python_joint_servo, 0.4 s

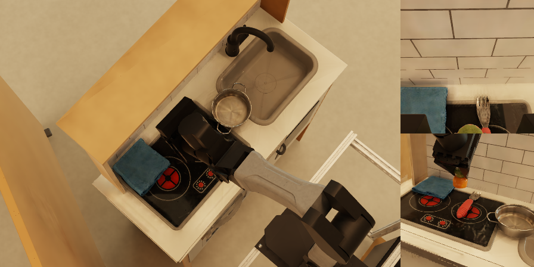R joints 2 94 59 -6 2 2, 428 11 154, 76 0 -65, -1 -100 0, 28. Camera 137 269 1481, 19 -22 -96, -75 -66 0
arm.servo_j([0.036, 1.640, 1.033, -0.110, 0.034, 0.029])
arm.gripper.move(0.028)

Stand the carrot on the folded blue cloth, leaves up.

arm.servo_j([0.173, 1.742, 1.134, -0.119, 0.092, 0.082])
arm.gripper.move(0.017)
